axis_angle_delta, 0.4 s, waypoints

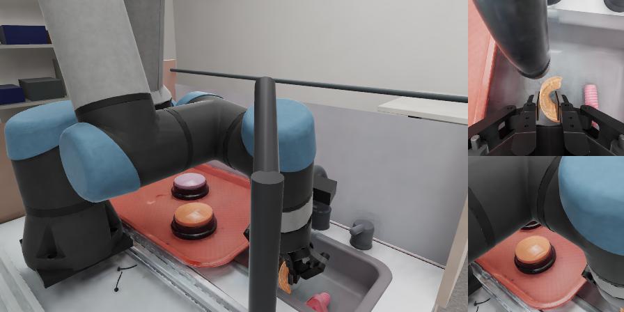R 224 -274 49, 33 14 -93, 19 -98 -8, 19. Camera -123 -502 404, 66 66 -36, 71 -71 0

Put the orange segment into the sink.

position: 0.4 0.3 -1.2; rotation: 0.91 -0.25 -0.34 0.2; gripper: 0.0
